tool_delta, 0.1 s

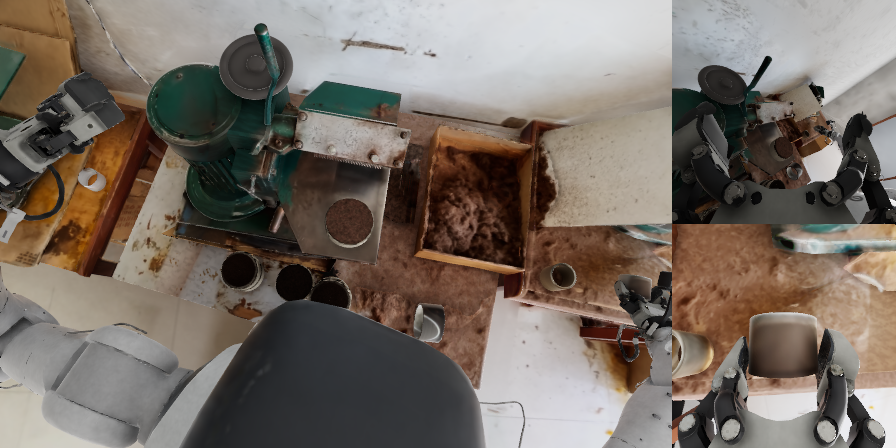R 710 895 60, 21 65 74, 96 0 -27, 70. L -254 379 243, 76 7 64, 54 -62 -57, 116. Camera 988, 0 97 24, 100 0 0

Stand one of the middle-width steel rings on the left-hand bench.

R500500500500500500481 L500504500500500501500
